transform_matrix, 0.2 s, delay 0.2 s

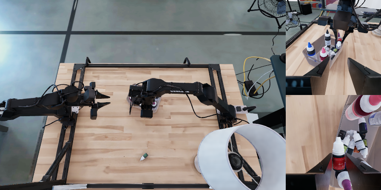R 54 12 107, 7 12 -99, 100 -6 6, 19. L 43 210 193, 15 -93 -34, -99 -17 0, 27. Camera -293 31 1006, 41 0 -91, 0 -100 0
right matrix: 0.057 0.996 0.067 0.054 0.991 -0.065 0.121 0.012 0.125 0.060 -0.990 0.107; gripper: 0.019
left matrix: 0.060 -0.986 0.154 0.043 -0.331 -0.166 -0.929 0.210 0.942 0.005 -0.336 0.193; gripper: 0.027

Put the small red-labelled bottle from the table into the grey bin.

right matrix: 0.432 0.889 0.151 0.138 0.881 -0.452 0.143 0.016 0.195 0.072 -0.978 0.068; gripper: 0.006
left matrix: 0.060 -0.986 0.153 0.042 -0.330 -0.165 -0.930 0.210 0.942 0.006 -0.335 0.194; gripper: 0.026
